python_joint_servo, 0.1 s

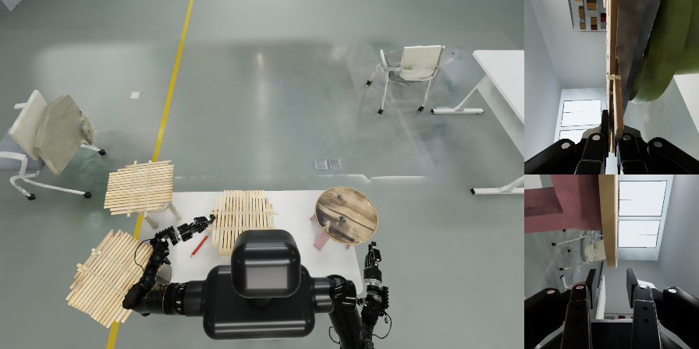R joints -38 -9 114 78 -61 22 33, 236 -530 250, 96 -26 -6, 5 -1 100, 33. L joints -6 33 -70 -71 67 -51 -29, 373 210 276, 51 -85 -9, -5 8 -100, 7. Camera -95 5 1431, 52 -3 -85, -2 -100 2
right.servo_j([-0.656, -0.158, 1.993, 1.360, -1.073, 0.378, 0.584])
right.gripper.move(0.033)
left.servo_j([-0.111, 0.583, -1.225, -1.242, 1.171, -0.883, -0.502])
left.gripper.move(0.007)

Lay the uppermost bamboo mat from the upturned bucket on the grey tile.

right.gripper.move(0.032)
left.servo_j([-0.130, 0.605, -1.162, -1.239, 1.142, -0.844, -0.463])
left.gripper.move(0.000)
